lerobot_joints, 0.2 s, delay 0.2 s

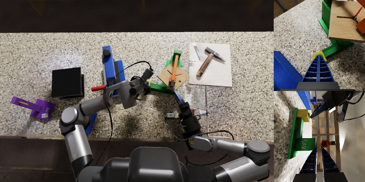R joints -40 -79 83 -130 67 60 -54, 435 -163 107, 91 42 0, 0 0 100, 14. L joints -75 44 -53 -101 59 73 56, 493 -4 75, 47 -35 -81, -60 -80 0, 0. Camera 147 1 1083, 28 5 -96, 2 -100 -4
{"right_j1.pos": -40.5, "right_j2.pos": -78.7, "right_j3.pos": 82.7, "right_j4.pos": -130.3, "right_j5.pos": 67.3, "right_j6.pos": 60.3, "right_j7.pos": -53.7, "right_grip.pos": 14, "left_j1.pos": -75.2, "left_j2.pos": 44.3, "left_j3.pos": -53.2, "left_j4.pos": -100.9, "left_j5.pos": 59.0, "left_j6.pos": 73.2, "left_j7.pos": 56.1, "left_grip.pos": 0}

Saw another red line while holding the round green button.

{"right_j1.pos": -40.9, "right_j2.pos": -78.8, "right_j3.pos": 82.5, "right_j4.pos": -129.5, "right_j5.pos": 67.2, "right_j6.pos": 59.6, "right_j7.pos": -53.0, "right_grip.pos": 0, "left_j1.pos": -75.0, "left_j2.pos": 44.1, "left_j3.pos": -53.4, "left_j4.pos": -100.6, "left_j5.pos": 59.3, "left_j6.pos": 73.3, "left_j7.pos": 56.3, "left_grip.pos": 0}
